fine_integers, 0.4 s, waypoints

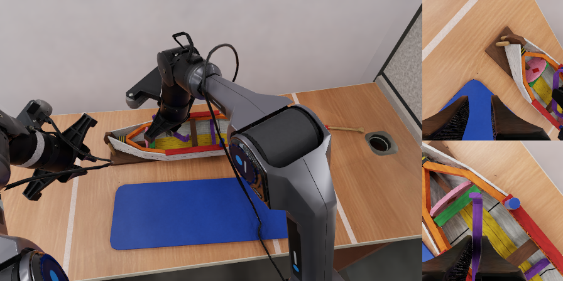R 389 49 90, 13 17 -98, 75 -67 -2, 9. L 282 215 149, 31 -21 -93, 65 -66 37, 23. Camera -31 6 646, 56 -7 -83, -12 -99 0
38944,4871,9008,-27600,-12316,-2970,898,28221,21508,14889,25876,10873,3033,2265

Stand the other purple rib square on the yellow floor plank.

39236,4589,7913,-27787,-12391,-2908,0,25842,28213,12721,31230,5870,5238,2322
